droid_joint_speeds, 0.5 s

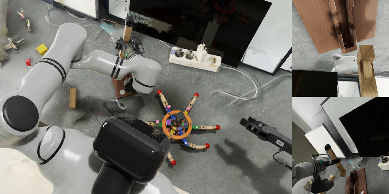R joints 14 71 -93 -64 133 86 -49, 339 -201 288, 23 90 -38, 60 -44 -67, 42. L joints -60 -98 147 84 -19 -105 -290, 451 291 172, 55 59 -59, -58 78 23, 22. Camera 2 -65 1013, 32 19 -93, 51 -86 0

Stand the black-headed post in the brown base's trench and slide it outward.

[0.00, 0.00, 0.00, 0.00, 0.00, 0.00, 0.00, 0.34, -0.02, -0.39, 0.05, -0.65, 0.24, 0.10, -0.34, 1.00]
